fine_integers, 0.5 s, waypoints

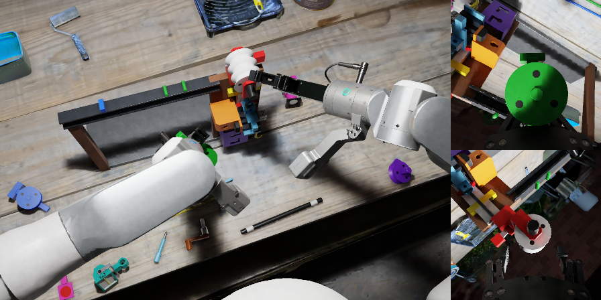R 477 -167 426, 72 47 -51, 3 71 70, 66. L 460 -1 306, 53 -10 -84, -36 87 -33, 14. Camera 119 34 1067, 37 -12 -92, -31 -95 0
47679,-16662,42587,4201,22042,8900,6648,46013,-106,30579,-6051,25326,-3072,1392

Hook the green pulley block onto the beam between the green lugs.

47684,-16665,42593,4194,22036,8901,6685,50164,-660,36663,-1889,24107,-1229,0
